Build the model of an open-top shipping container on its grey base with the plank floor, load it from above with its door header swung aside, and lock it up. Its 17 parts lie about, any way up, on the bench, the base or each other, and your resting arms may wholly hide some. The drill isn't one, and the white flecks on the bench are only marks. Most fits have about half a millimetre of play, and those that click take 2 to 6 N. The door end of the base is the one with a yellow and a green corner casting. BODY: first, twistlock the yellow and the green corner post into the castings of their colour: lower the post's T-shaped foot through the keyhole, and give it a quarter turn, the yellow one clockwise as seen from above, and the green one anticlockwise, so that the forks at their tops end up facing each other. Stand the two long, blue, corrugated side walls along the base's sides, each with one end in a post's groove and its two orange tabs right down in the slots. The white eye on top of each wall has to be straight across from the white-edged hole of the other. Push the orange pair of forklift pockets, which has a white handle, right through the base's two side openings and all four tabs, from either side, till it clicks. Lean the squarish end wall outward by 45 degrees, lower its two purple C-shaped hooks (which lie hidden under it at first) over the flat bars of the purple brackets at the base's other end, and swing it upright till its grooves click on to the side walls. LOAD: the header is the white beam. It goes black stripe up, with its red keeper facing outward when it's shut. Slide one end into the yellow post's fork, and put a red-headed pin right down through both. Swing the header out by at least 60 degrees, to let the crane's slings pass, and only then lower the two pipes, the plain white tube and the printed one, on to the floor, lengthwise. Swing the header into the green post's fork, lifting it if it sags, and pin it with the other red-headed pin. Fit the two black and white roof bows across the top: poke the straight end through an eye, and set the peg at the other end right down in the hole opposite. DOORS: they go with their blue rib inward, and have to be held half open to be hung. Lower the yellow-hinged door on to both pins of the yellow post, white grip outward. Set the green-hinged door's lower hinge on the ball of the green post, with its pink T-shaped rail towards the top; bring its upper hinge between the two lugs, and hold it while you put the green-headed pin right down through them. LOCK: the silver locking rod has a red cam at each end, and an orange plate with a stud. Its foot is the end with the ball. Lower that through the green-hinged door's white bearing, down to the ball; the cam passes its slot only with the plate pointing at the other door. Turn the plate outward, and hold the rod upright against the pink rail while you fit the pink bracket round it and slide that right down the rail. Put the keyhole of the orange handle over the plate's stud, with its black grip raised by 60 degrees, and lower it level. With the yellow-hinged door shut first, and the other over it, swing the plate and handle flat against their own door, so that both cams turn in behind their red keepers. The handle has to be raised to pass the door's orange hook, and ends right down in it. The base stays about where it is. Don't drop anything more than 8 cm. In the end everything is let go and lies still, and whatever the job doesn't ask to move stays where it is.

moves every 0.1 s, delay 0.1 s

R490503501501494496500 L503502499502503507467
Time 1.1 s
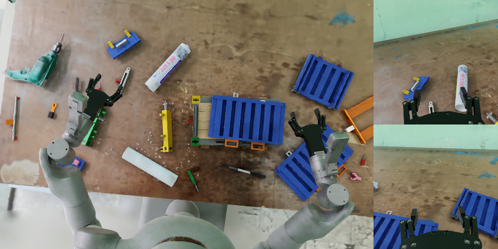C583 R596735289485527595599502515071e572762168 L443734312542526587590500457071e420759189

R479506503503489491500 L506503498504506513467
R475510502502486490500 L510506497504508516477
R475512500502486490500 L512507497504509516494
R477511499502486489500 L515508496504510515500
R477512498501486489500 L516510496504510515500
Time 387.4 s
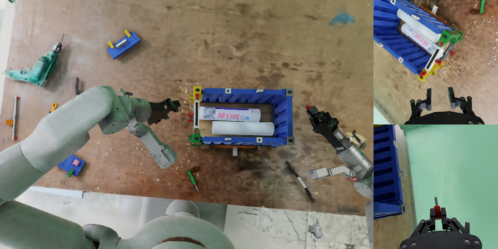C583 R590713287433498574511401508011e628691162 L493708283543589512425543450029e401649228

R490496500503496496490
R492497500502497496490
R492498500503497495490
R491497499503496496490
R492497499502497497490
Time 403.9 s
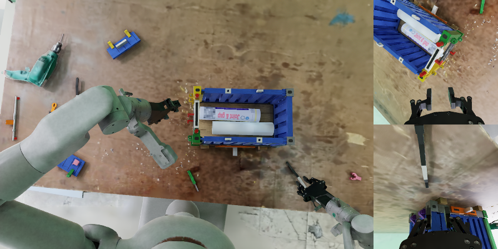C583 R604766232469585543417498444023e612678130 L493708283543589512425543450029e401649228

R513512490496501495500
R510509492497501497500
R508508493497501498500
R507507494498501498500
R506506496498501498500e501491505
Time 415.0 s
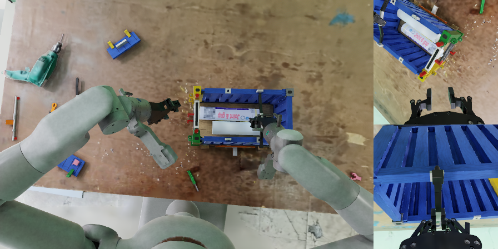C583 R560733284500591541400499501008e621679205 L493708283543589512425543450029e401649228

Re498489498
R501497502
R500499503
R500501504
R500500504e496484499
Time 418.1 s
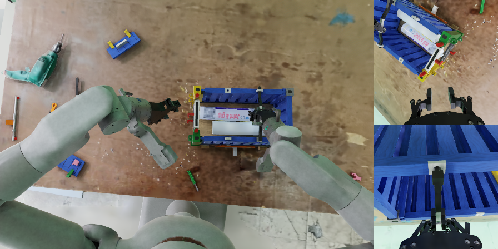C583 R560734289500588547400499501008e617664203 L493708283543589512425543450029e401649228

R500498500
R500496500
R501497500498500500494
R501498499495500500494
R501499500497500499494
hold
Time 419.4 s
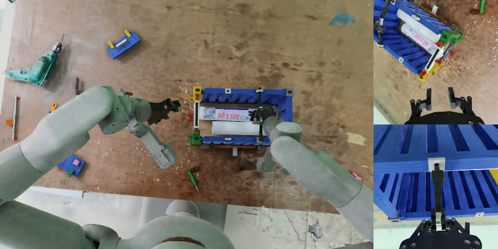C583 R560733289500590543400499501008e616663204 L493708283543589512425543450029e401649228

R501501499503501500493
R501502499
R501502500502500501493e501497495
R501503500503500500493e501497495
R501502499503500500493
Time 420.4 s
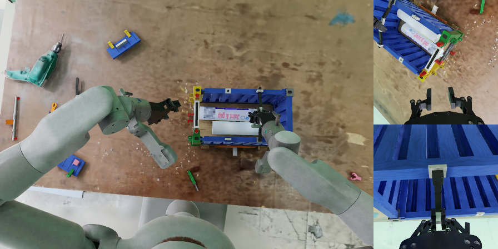C583 R560734289500586551400499501008e618664201 L493708283543589512425543450029e401650228

hold
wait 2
R500501499500500500515 L495509511498493497492
R501500500500500500515 L491519521496486494492
R501500500500500500513 L486526524494483493494
R500498501 L486527523494483494500
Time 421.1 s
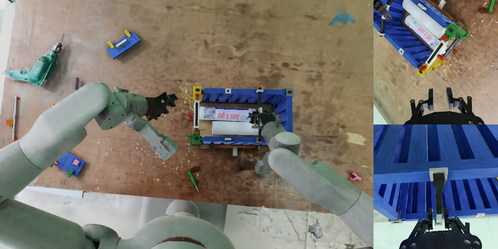C583 R561735288500586550400499501021e618664201 L490715291547586517439546435022e398654229

R499495499 L484527522495483494500
R499493498 L483527522495482494500e486525503
R499489496 L482527520495482494500e485527502
R498486494 L483526518495483493500
R498481493 L481526517495483494500
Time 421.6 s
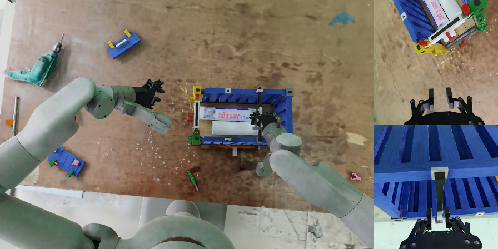C583 R561733286500587550400499502022e618664199 L482726301550583525465546418022e393663230

R498478491 L479527516495482495500
R499484495 L478526515495482495500
R499492500 L477526514495482495500e488524496
R499497501 L476526513495482496500e488525495
R499497501e497492498 L476524511496482495500
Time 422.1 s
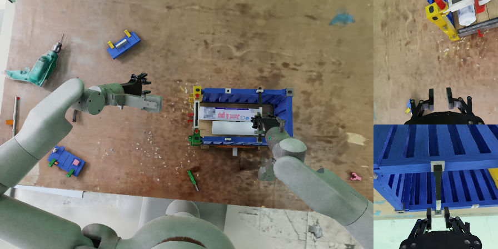C583 R561728284500586550400499502022e619662196 L471738309547581535497541409022e388672228

R499497501e497491498 L475522509496482496500
R499497501 L473522508495482496500
L472522507495482496500
L470522507495481497500
L469520505495481497500
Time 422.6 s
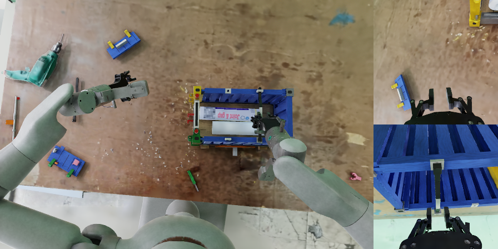C583 R561727284500586551400499501022e618661196 L457748314540580544530533411022e383679224

L469519504495482497500
L468518503495482497500
L468518502495482497500
Re497494498 L468516501496482496500
Re497494498 L467515501496481496500
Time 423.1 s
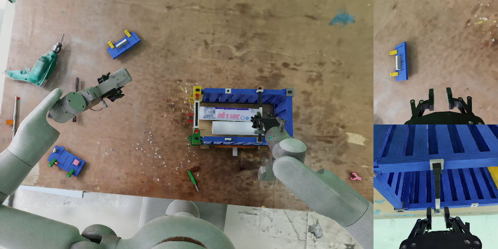C583 R560727284500586550400499501022e618660196 L442756315530582549559524423022e380683219

L467514500495481496500
L468512500495482496500
L468511501496482496500
L467511502497482496500
L467512501496482496500
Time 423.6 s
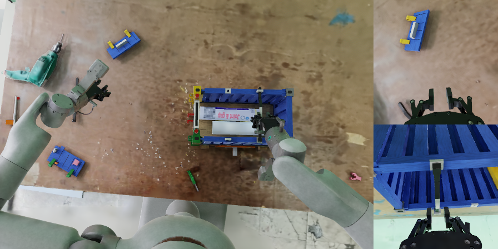C583 R560727284500586551400499501022e618659196 L424763316519584551584512448022e378687214

L467512501496481496500
L467512502497481496500
L467513502497482496500
L468513501498483497500
L472512500498485498500
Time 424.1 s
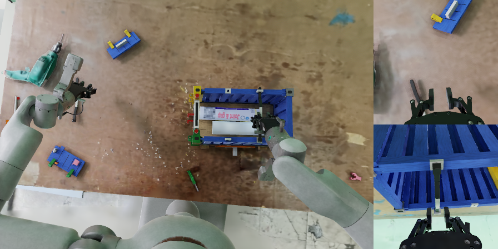C583 R560727284500586551400499501022e618659196 L410768317510585552597505474022e378688212

L477511499498488498500
L481509500498491499500
L485508499498493500500
L488507499499494500500
L491506499499495500500
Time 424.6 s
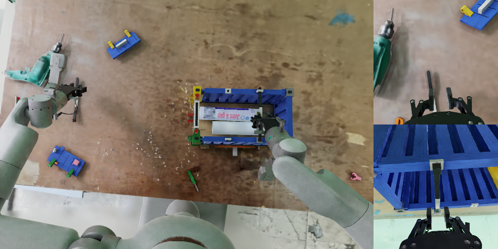C583 R560727284500586551400499501022e618659196 L401771317503586551599502490022e378689212

L492505498499496500500
L493504499500497500500
L493504499500497499500
L492505498499496499500
L492505498499496500500
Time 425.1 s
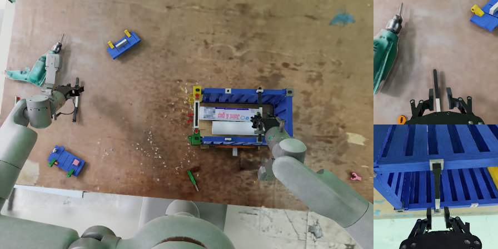C583 R560727284500586551400499501022e618659196 L398773317501586550600501496022e378689212

L495504499
L499502499
hold
hold
hold
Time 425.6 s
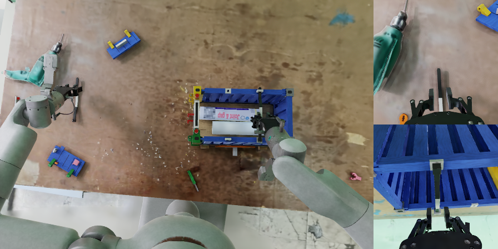C583 R560727284500586551400499501022e618659196 L397773317500587550600502498022e378689213

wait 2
L500511505
L500520510500500499500
L500517507
L499514505
L500513507
L500511505
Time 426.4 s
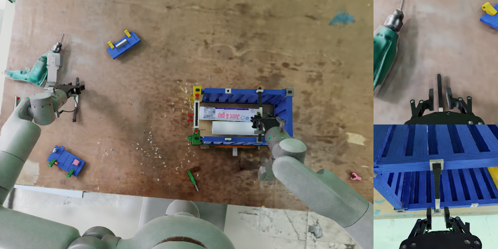C583 R560727284500586551400499501022e618659196 L397781321500586550600501498022e380688218

L500510504
L500509505
L500509504e502506506
L500507504e502507504
L500506503
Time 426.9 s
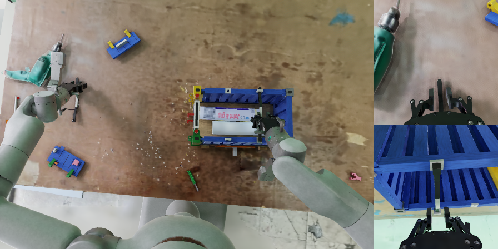C583 R560727284500586551400499501022e618659196 L397785323500587550600501498022e381689222

L500504503
L500503504
L500502503
L501501502
L501500501500501499487
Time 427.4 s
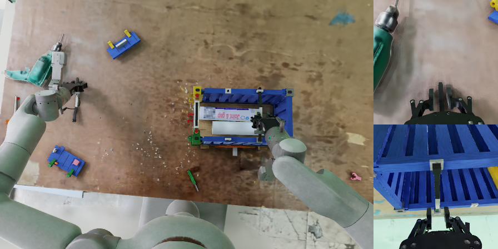C583 R560727284500586551400499501022e618659196 L397787324500587550600501498022e382690223

L500500501500501499487
L499500501500500500491
hold
hold
hold
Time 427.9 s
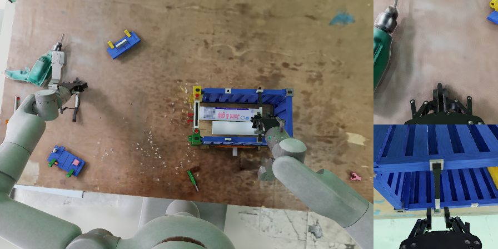C583 R560727284500586551400499501022e618659196 L397787324501587550600500498008e382690224

hold
L500501501500500500491
L500502501500500500491
L500502501500500500493
L500502500500500500493
L500501499499500500493
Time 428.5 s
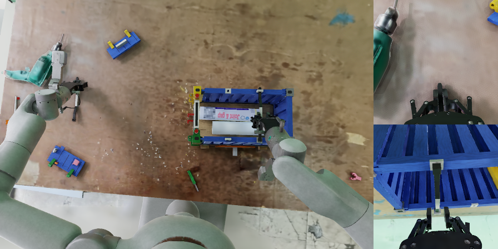C583 R560727284500586551400499501022e618659196 L397787325501586550600500498008e382690224

L500501499
hold
hold
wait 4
L500497499
L499492500
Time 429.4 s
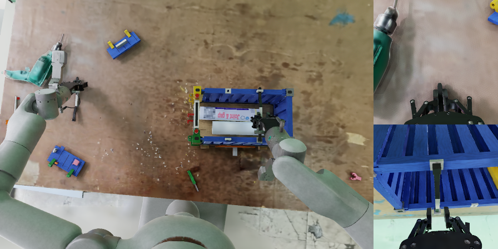C583 R560727284500586551400499501022e618659196 L397787324501587549600500497008e382690224

L499479501
L499468503
L500462505
L500463505
L500476504
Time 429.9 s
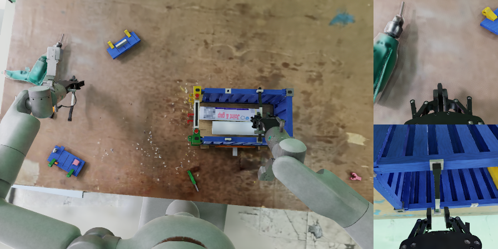C583 R560727284500586551400499501022e618659196 L397775323501588548600500497008e381688221

L500489504
L500496502
L500497502
L500497502
L500497502
L500497502
L499498501
